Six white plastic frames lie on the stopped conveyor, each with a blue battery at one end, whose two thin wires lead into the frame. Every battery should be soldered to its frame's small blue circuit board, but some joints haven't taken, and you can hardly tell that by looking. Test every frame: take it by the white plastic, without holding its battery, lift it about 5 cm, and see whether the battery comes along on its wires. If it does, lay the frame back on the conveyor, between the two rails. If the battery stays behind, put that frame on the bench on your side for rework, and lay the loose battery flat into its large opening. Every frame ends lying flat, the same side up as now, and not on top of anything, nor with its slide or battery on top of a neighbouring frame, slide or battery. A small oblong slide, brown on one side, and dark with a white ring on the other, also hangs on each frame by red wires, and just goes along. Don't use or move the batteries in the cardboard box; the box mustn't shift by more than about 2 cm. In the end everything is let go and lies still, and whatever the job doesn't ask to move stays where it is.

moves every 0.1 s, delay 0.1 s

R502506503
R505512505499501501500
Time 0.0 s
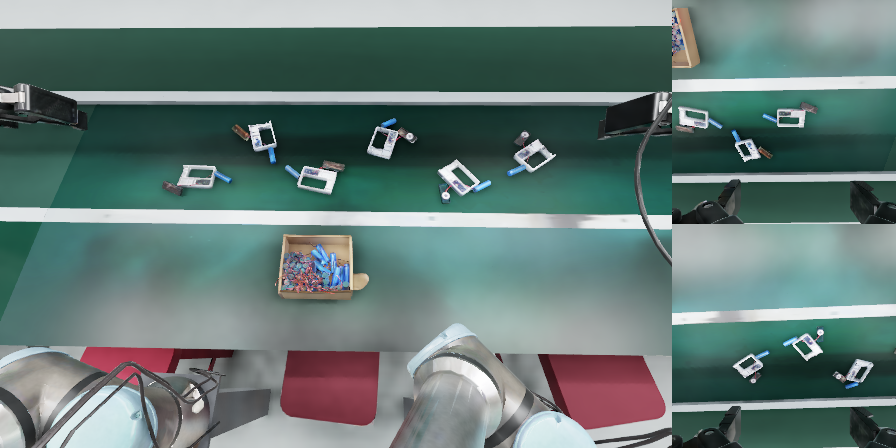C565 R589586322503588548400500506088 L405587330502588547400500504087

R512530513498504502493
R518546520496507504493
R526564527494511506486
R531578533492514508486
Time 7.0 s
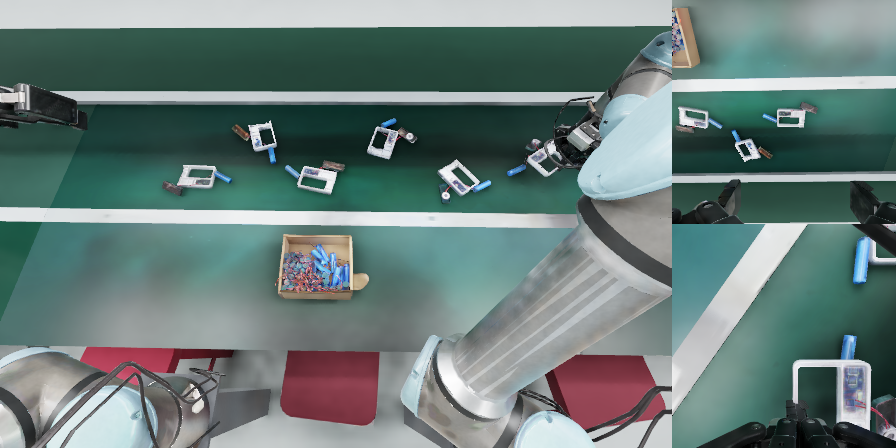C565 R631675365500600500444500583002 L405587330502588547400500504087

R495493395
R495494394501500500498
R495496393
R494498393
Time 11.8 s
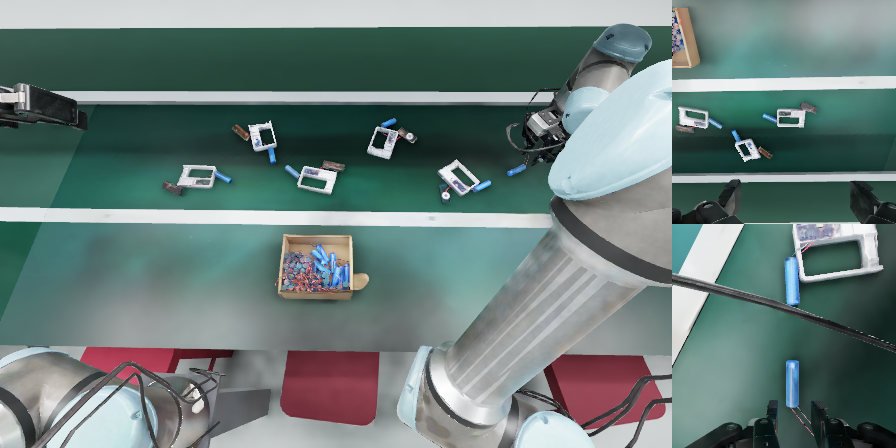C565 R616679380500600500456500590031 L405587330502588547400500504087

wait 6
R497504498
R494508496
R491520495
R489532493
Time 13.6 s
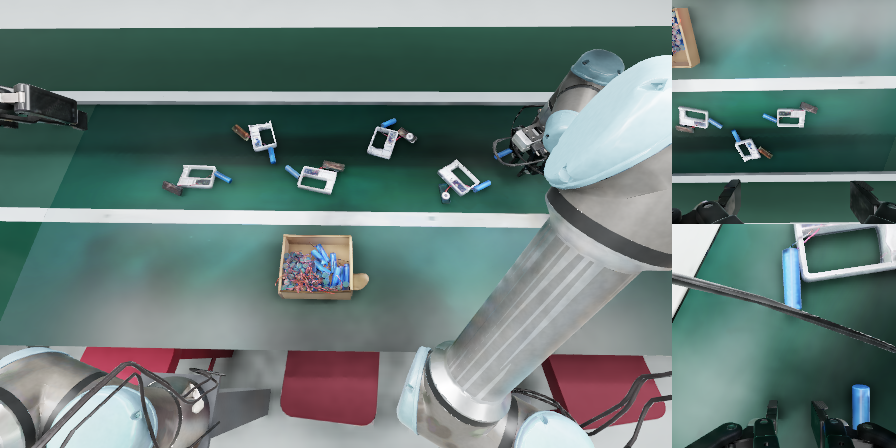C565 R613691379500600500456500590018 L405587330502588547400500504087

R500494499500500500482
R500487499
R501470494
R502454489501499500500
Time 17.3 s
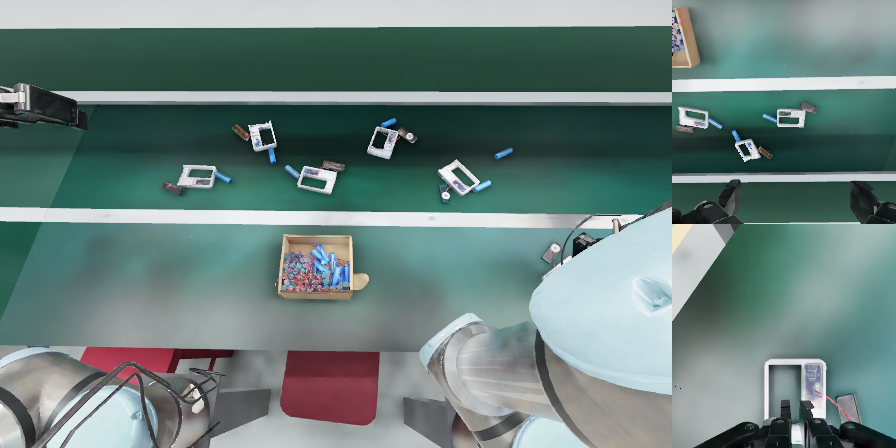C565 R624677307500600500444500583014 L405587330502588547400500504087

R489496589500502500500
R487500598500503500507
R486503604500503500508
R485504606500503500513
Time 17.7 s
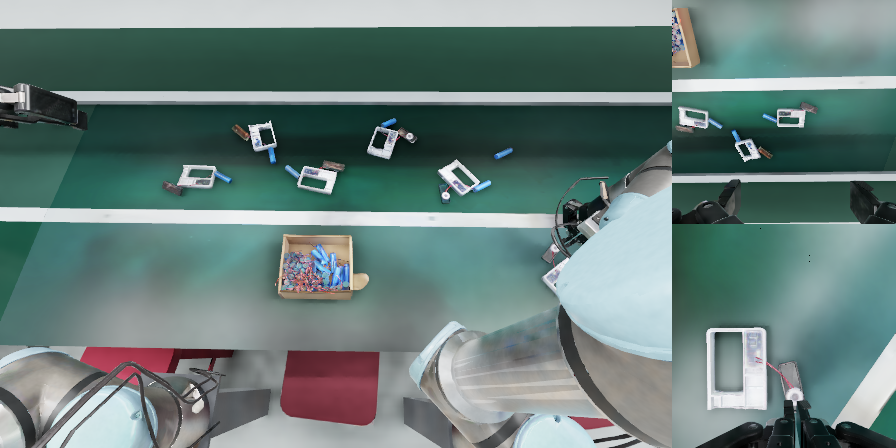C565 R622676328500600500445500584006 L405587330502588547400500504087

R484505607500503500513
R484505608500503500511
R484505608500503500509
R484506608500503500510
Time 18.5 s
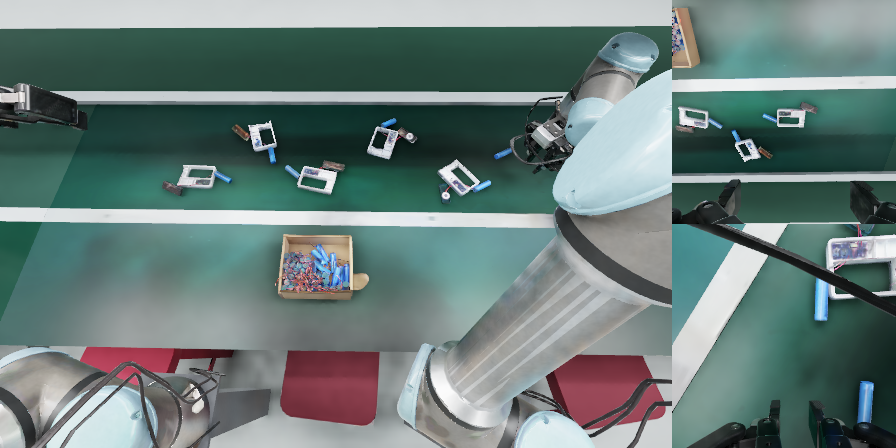C565 R615678379500600500449500586028 L405587330502588547400500504087

R491504556
R493503537
R495502524
R497502514
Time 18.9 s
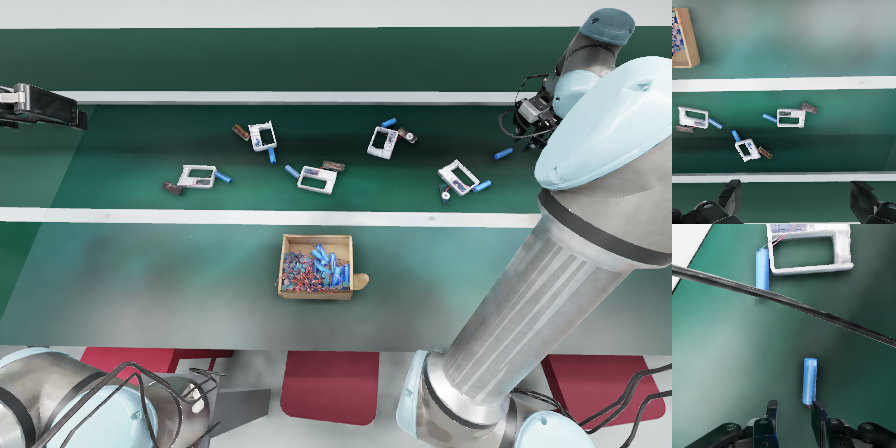C565 R613678391500600500450500587032 L405587330502588547400500504087

R498501508
R498501504
R498501503
R498501502
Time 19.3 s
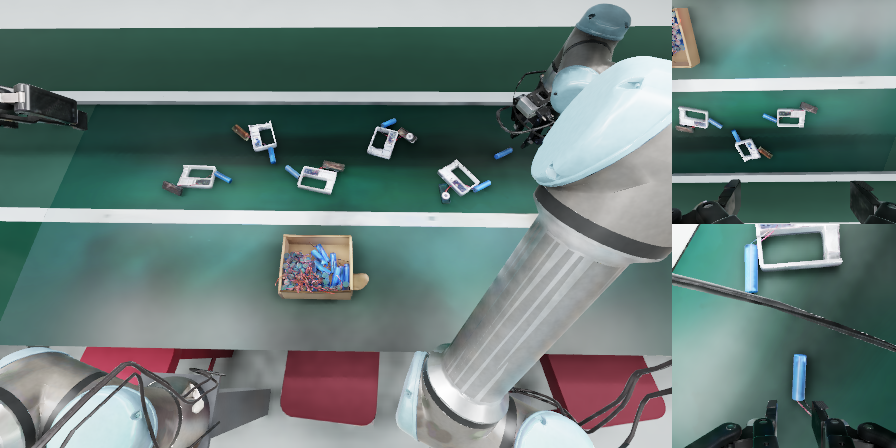C565 R613679393500600500450500587032 L405587330502588547400500504087

R499501501
R499501501
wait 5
R496503499
R491507498500501500500
R486519498500504500500
R481531496500506500500
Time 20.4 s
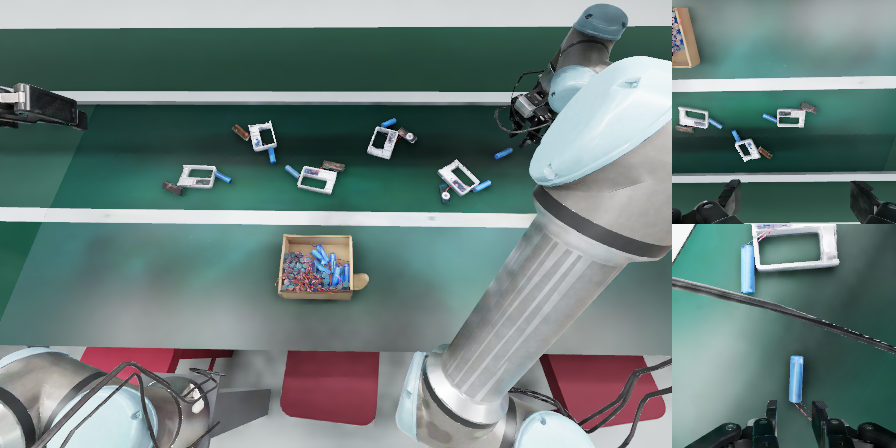C565 R612679393500600500451500587032 L405587330502588547400500504087

R485534497500506500500
R489534497500504500500
R493529498500503500495
R496524498500501500495
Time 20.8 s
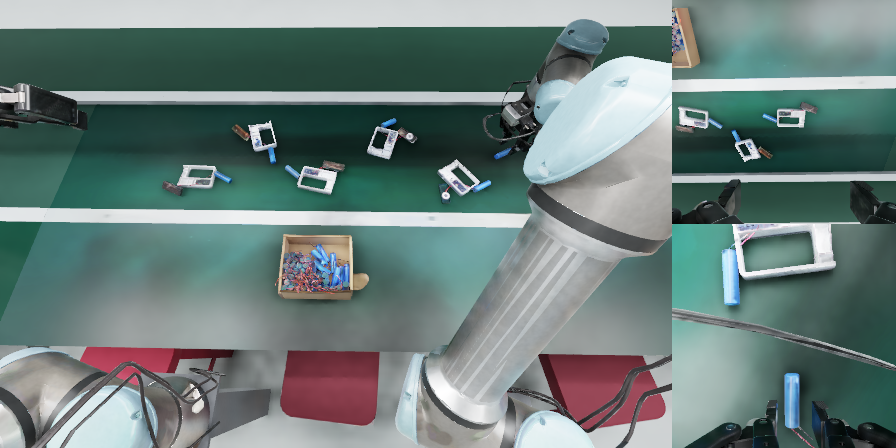C565 R608687393500600500455500589032 L405587330502588547400500504087

R498516499500501501468
R499510499500500501468
R499505499500500501472
R500503499500500500473
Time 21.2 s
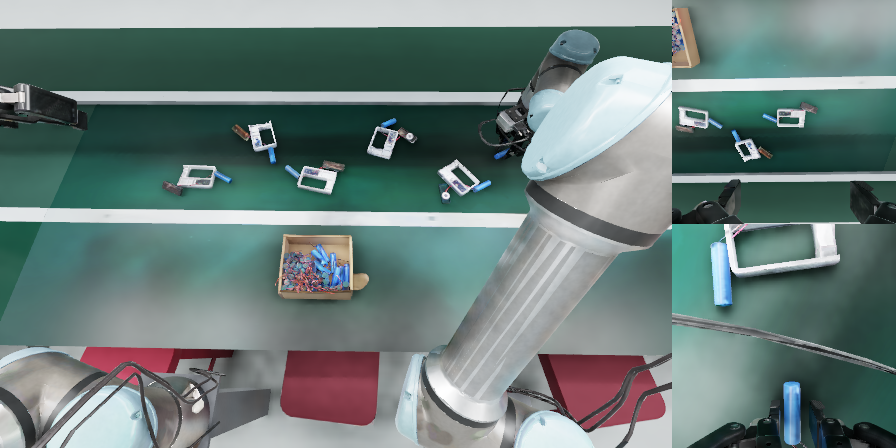C565 R607691393500600500455500589014 L405587330502588547400500504087

R500501499499500500486
R500501499499500500487
R500501499499500500487
R500501499499500500487
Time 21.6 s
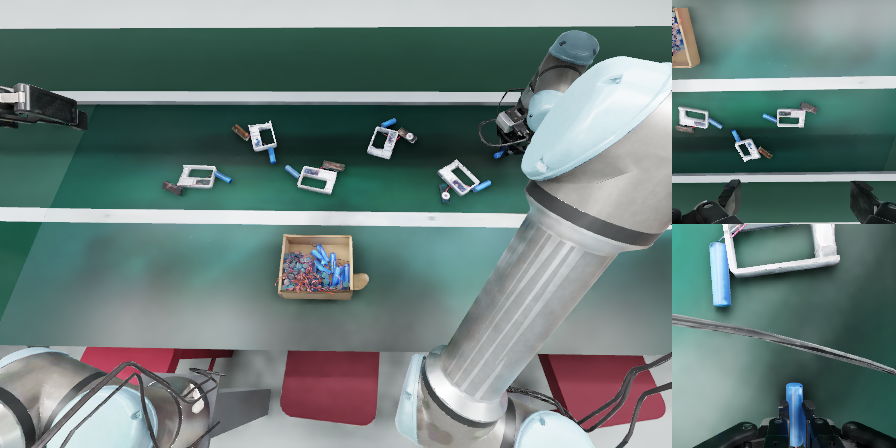C565 R607691393500600500455500589013 L405587330502588547400500504087

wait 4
R500494499
R500488499
R501471493
R502454488500499500490
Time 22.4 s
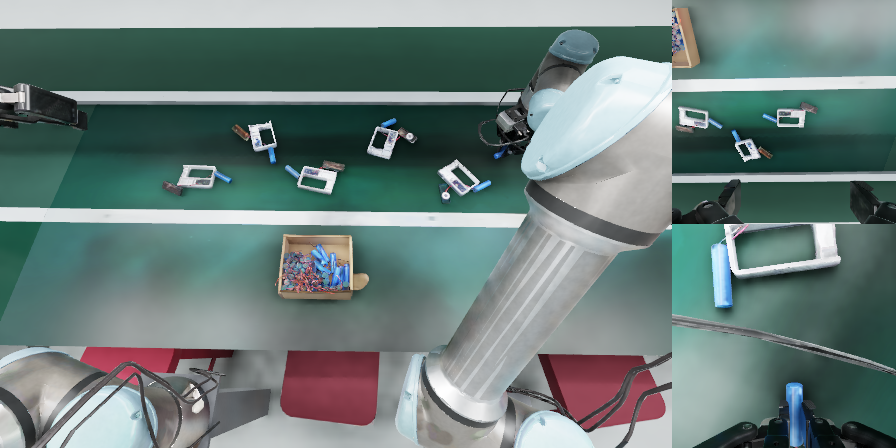C565 R607690392500600499455501589013 L405587330502588547400500504087

R507449467501498500490
R511450446501497500490
R514464424501496500490
R516476409500496500490
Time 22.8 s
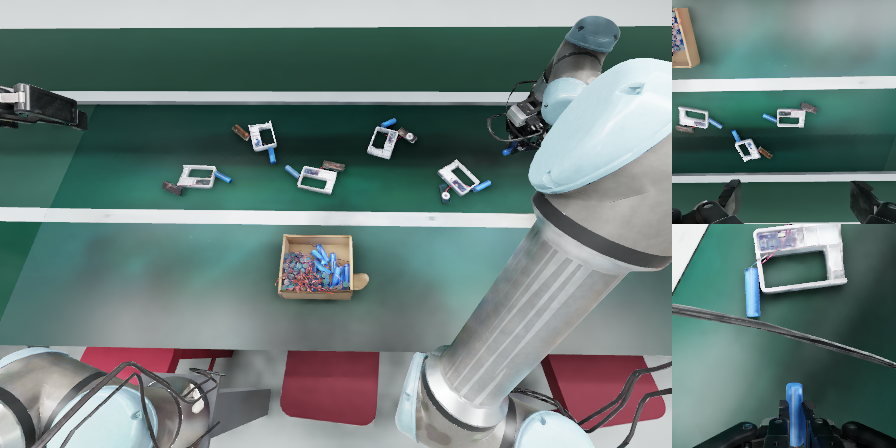C565 R609678384500600499454500589013 L405587330502588547400500504087

R518486400500496500490
R519493395500496500490
R519496392500495500490
R519498391500495500490
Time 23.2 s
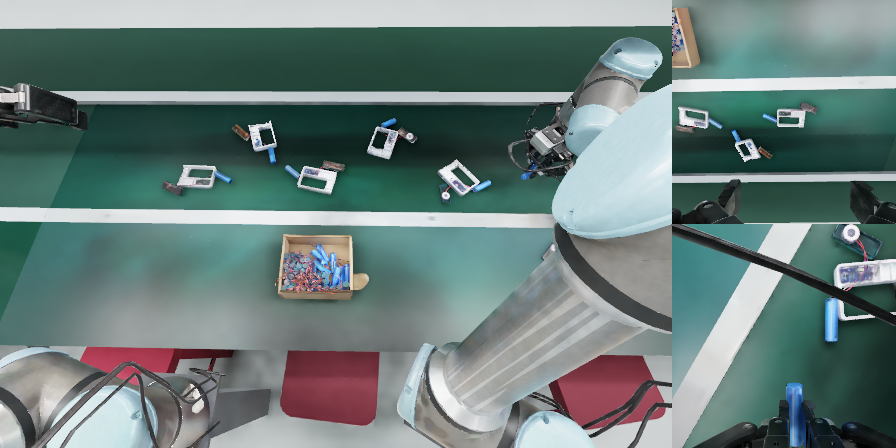C565 R613675363500600499451500587013 L405587330502588547400500504087

R519499391501495500490
R518500391501495500490
R518501391501496500490
R518503391500496500490
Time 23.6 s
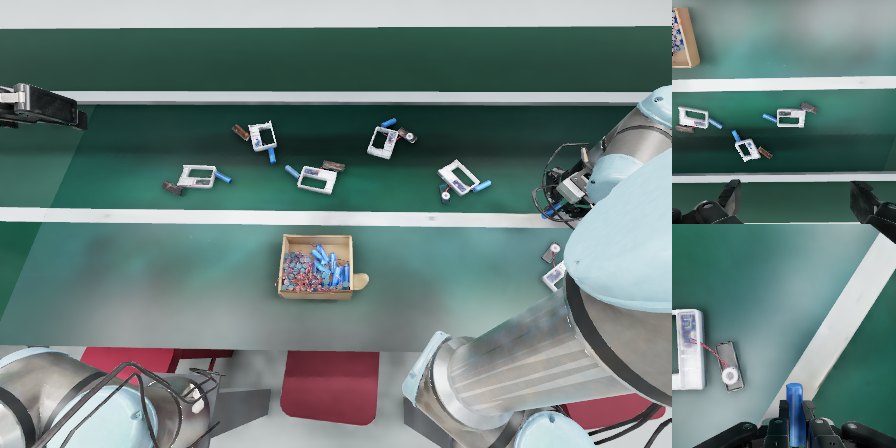C565 R618675337499600500447500585013 L405587330502588547400500504087

R516510399500496499490
R515517407500496499490
R510520430500497499490
R507521452
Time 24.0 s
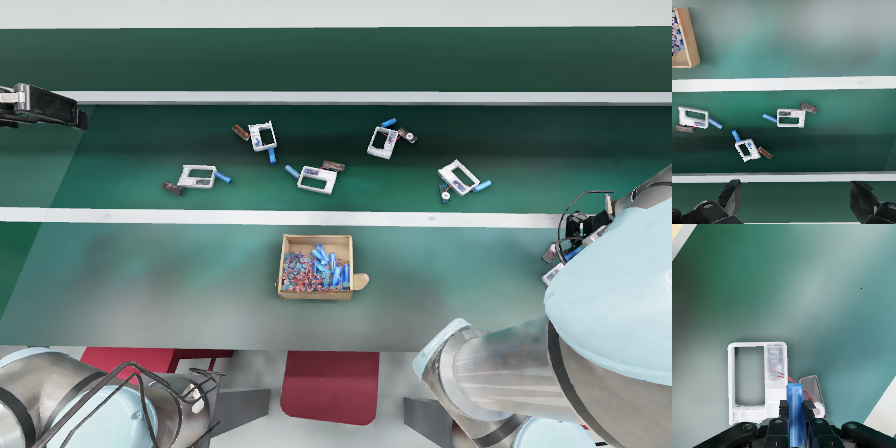C565 R623677313500600500445500583013 L405587330502588547400500504087

R504518471
R502514483
R501509491
R501506495
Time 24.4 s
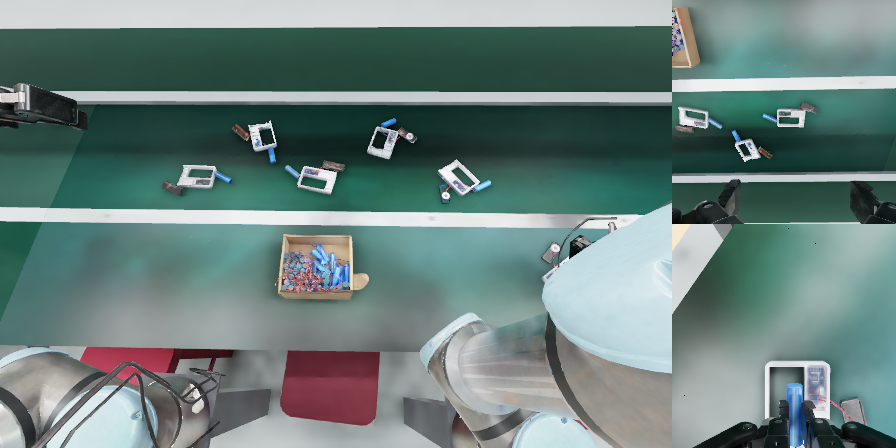C565 R624682304500600500443500582013 L405587330502588547400500504087

R500503497
R500501498
hold
hold
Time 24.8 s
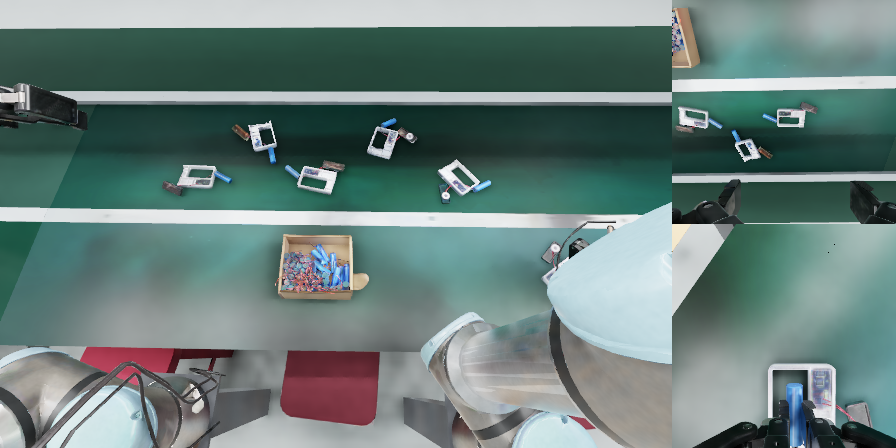C565 R624682303500600500443500582013 L405587330502588547400500504087

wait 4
R501504500
R501509500
R501512500
R501514500
R500512500500500501514
R500509500500500501506
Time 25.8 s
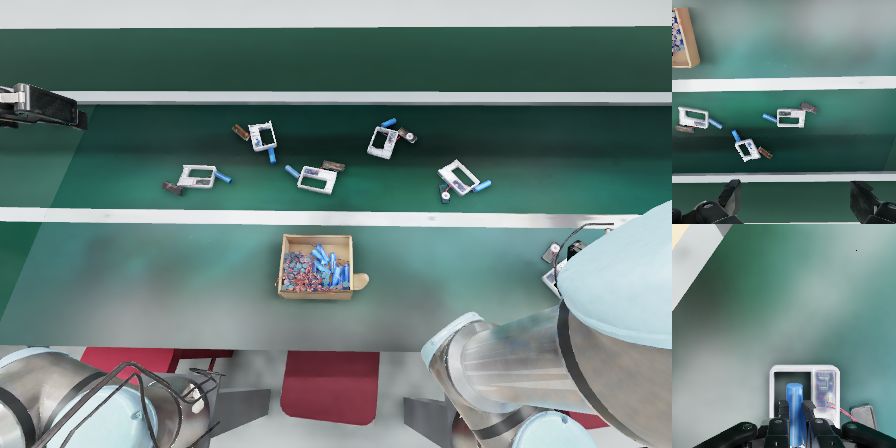C565 R625685303500600500443500582013 L405587330502588547400500504087

R500506500500500501506
R500503500500500500506
R499502500
hold
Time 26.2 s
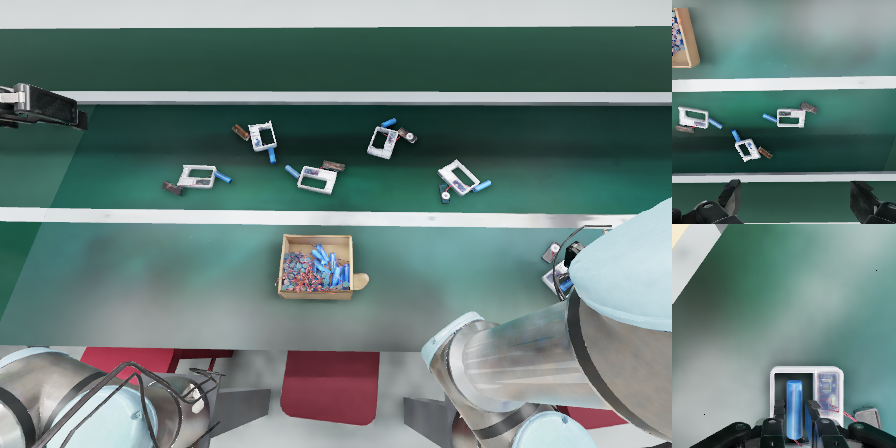C565 R625686303500600500443500582019 L405587330502588547400500504087

hold
hold
hold
hold
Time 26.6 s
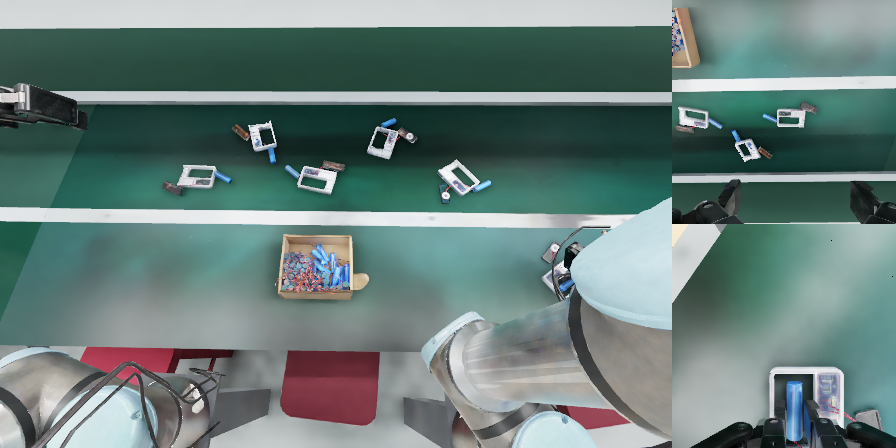C565 R624686303500600500443500582019 L405587330502588547400500504087

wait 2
R501493500
R501487500
R497476506500493500500
R495466513500486500500
R483467532500476500500
R473470549500468500500
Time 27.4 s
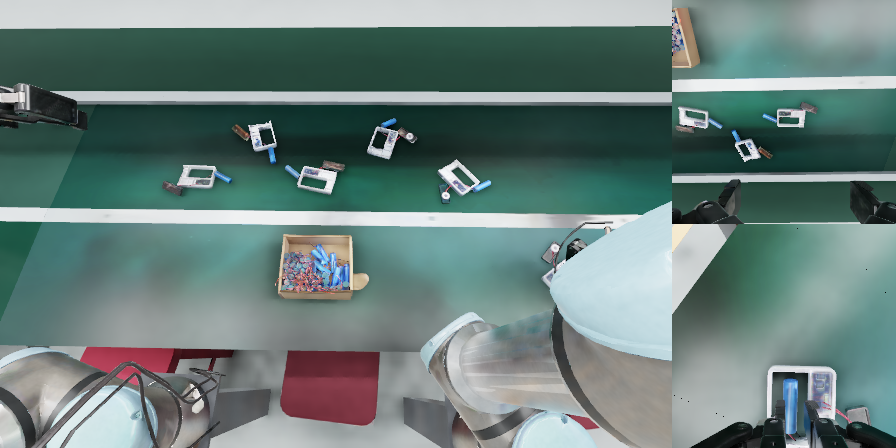C565 R624682304500600500440500580019 L405587330502588547400500504087

R463479566500461500500
R456488577500455500500
R452495584500450500500
R449499588500445500500
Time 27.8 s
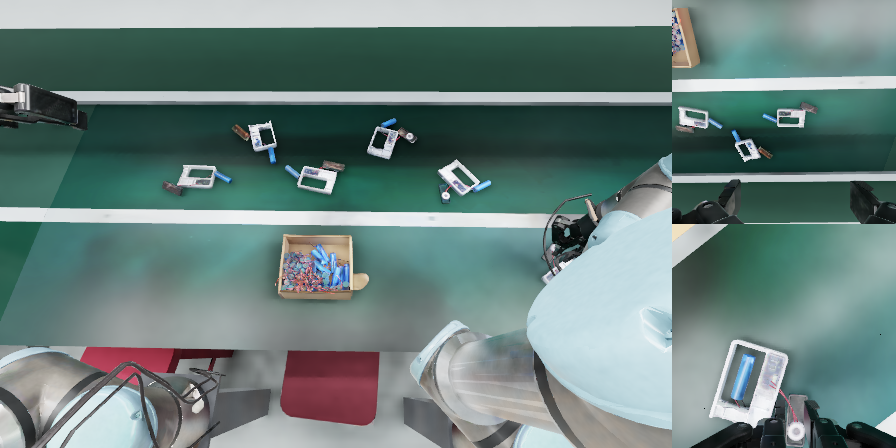C565 R614676320500600500416500554019 L405587330502588547400500504087

R447501590500442500500
R447502590500441500500
R446503591500441500504
R446503591500442500500
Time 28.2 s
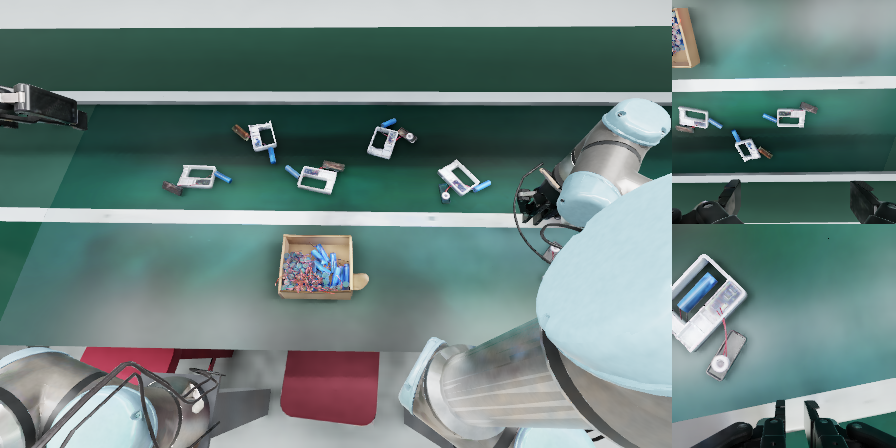C565 R602676341500600500400500509019 L405587330502588547400500504087

R446503591500444500505
R446503591500447500506
R450503585500455500500
R453503579500462500500
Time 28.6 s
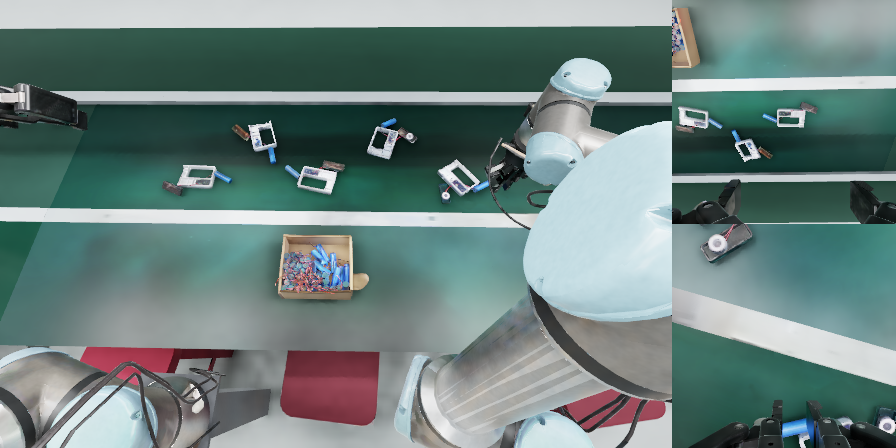C565 R589677363500600500407500464023 L405587330502588547400500504087

R464503562500472501500
R473502546500481501500
R482501531500488501500
R488501520500493500500
